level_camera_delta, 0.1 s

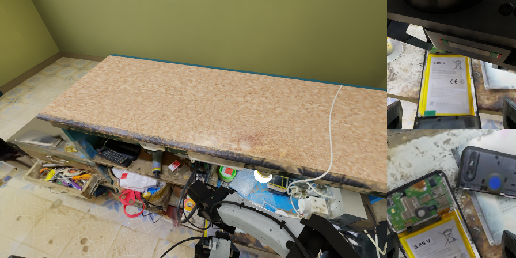R 96 715 210, 18 96 21, 87 -6 -48, 87. L 75 698 128, 10 52 85, 99 -1 -11, 86. Camera 733, 0 74 67, 100 0 0

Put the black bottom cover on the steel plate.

R487495504502500504501 L496512499498498502501
